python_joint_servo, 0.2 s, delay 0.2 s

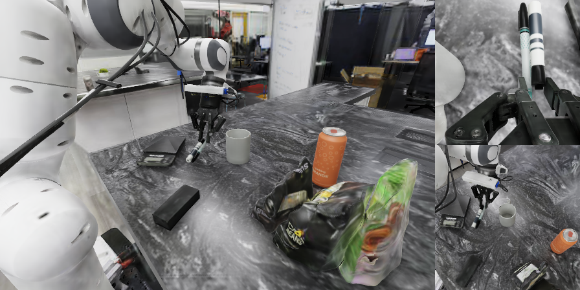R joints 8 21 8 -95 -3 87 -6, 504 128 52, -46 -14 -88, -34 94 3, 26. Camera 11 -383 385, 66 60 -45, 66 -75 -4
arm.servo_j([0.131, 0.360, 0.145, -1.662, -0.056, 1.526, -0.098])
arm.gripper.move(0.026)

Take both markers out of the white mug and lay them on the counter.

arm.servo_j([0.156, 0.474, 0.139, -1.541, -0.097, 1.434, -0.078])
arm.gripper.move(0.000)
